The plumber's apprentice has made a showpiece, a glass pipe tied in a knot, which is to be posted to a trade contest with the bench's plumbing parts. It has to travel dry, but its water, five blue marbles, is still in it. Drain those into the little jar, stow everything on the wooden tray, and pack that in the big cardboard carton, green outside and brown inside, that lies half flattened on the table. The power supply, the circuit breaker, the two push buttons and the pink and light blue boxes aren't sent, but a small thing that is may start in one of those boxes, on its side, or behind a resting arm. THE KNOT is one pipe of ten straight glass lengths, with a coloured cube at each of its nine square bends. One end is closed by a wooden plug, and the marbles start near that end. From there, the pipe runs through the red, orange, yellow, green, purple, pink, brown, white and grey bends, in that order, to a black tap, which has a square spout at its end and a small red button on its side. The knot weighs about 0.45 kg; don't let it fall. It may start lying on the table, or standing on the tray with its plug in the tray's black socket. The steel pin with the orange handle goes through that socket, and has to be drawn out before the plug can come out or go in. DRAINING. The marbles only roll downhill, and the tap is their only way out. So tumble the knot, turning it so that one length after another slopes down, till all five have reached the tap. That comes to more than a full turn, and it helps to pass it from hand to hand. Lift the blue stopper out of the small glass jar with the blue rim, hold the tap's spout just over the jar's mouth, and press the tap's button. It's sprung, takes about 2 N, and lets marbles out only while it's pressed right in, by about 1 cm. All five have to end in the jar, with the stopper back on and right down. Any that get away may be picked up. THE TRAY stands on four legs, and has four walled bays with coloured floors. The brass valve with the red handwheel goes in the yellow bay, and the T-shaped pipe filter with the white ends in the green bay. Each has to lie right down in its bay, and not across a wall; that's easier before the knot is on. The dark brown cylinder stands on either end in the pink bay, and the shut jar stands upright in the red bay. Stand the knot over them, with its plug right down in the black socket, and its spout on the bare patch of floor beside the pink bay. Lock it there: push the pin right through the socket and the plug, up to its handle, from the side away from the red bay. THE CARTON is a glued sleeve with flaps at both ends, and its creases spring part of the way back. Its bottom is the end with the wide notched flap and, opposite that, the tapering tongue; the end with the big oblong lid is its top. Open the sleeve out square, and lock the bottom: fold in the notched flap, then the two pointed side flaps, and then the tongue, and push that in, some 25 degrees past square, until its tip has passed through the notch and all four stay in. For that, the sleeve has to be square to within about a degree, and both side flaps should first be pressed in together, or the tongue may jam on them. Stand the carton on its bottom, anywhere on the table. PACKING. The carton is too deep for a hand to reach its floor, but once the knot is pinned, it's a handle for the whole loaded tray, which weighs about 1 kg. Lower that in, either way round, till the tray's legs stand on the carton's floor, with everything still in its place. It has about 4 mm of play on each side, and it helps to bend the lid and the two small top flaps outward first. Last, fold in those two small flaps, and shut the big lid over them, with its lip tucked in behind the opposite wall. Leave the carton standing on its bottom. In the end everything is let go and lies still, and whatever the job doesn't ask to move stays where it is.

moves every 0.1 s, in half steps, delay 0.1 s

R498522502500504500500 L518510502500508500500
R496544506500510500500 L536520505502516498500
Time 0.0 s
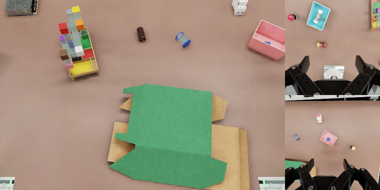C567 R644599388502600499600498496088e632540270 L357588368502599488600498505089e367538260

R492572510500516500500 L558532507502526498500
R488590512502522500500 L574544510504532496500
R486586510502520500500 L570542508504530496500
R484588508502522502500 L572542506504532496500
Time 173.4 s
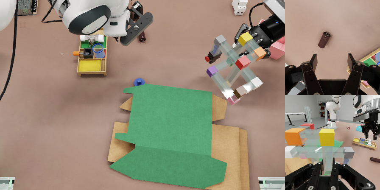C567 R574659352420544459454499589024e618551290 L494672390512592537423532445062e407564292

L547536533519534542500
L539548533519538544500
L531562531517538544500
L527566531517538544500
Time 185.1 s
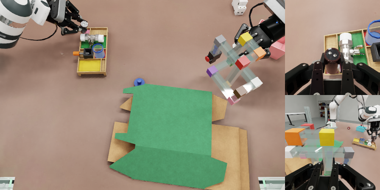C567 R574659352420544459454499589024e618551290 L445689406565574517498524403030e359573312

L502484518508502496490
L502478518508502498490
L502474518508502498490
L500472516508502498490
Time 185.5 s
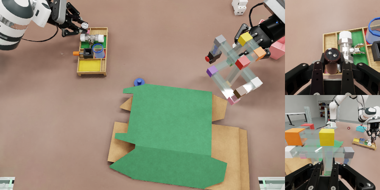C567 R574659352420544459454499589024e618551290 L445690406565574517498524403030e358574312

L502472516508502498490
L502472514508502498490
L500474512506502498490
L498480506
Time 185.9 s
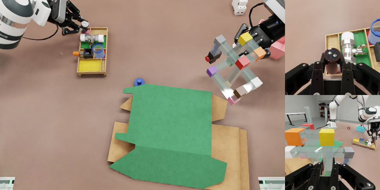C567 R574659352420544459454499589024e618551290 L446688408566573519498527404030e358574312

L494488502
L494494496
L494496494
L498498492
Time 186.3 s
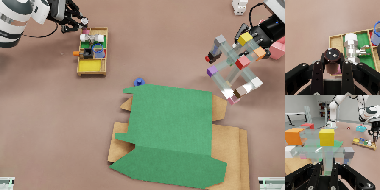C567 R574659352420544459454499589024e618551290 L446687409566572520498528404030e358574312

L498498492
L500498492
L498498490
L498500492
L498502492
L496502494
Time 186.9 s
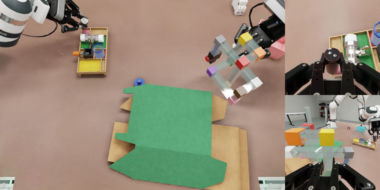C567 R574659352420544459454499589024e618551290 L446686408567572519497528404030e358573312

L496504496
L496502498
hold
hold
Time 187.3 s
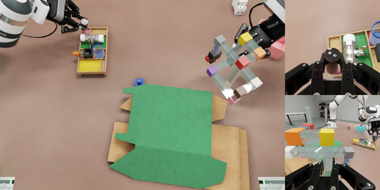C567 R574659352420544459454499589024e618551290 L446686408566572519497528404030e358573312

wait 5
L502506500
L502514498
L504522498
L504530498
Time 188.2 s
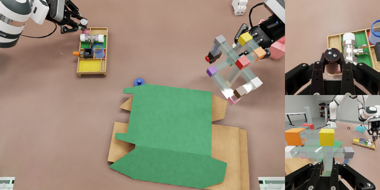C567 R574659352420544459454499589024e618551290 L445687407566573518497527404030e358573312

L506532500
L508534504
L510528508
L512524510
